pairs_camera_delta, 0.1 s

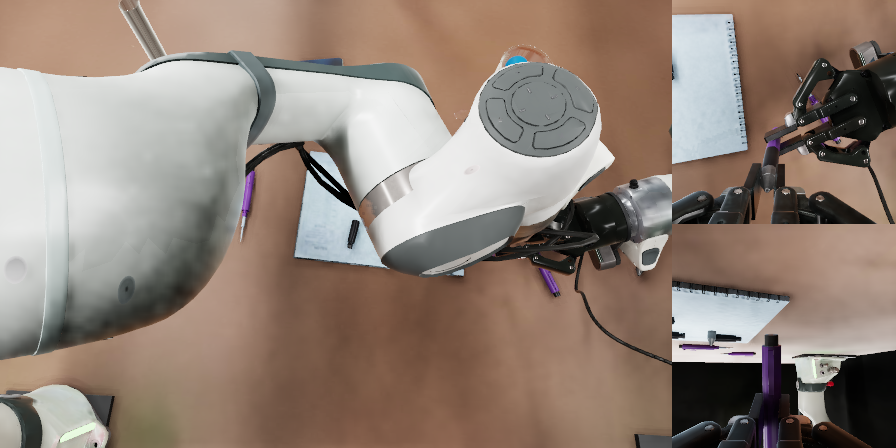R 259 36 667, -93 29 22, 21 92 -32, 14. L 226 16 587, 30 26 92, 93 13 -34, 14. Camera 748, 0 -33 -94

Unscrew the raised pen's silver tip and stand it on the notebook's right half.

R: grip=-14 | L: position x=-1 y=+1 z=+1 rotation rx=-7.4 ry=-6.3 rz=-22.4 grip=-14
